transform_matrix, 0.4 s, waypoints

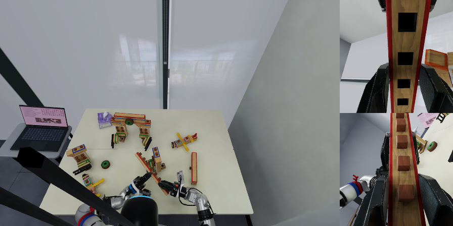R 242 -52 158, 35 93 10, 55 -12 -82, 31. L 287 -4 180, 49 -76 42, 54 -11 -83, 31. Camera -62 -68 1000, 68 -4 -73, -3 -100 2
right matrix: 0.755 0.552 0.353 0.242 -0.346 -0.123 0.930 -0.052 0.557 -0.825 0.098 0.158; gripper: 0.031
left matrix: -0.679 0.544 0.493 0.287 -0.639 -0.107 -0.761 -0.004 -0.361 -0.832 0.420 0.180; gripper: 0.031

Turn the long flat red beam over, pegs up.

right matrix: 0.760 0.553 0.342 0.242 -0.341 -0.109 0.934 -0.051 0.554 -0.826 0.106 0.157; gripper: 0.000
left matrix: -0.678 0.544 0.495 0.287 -0.640 -0.103 -0.762 -0.004 -0.363 -0.833 0.418 0.180; gripper: 0.049
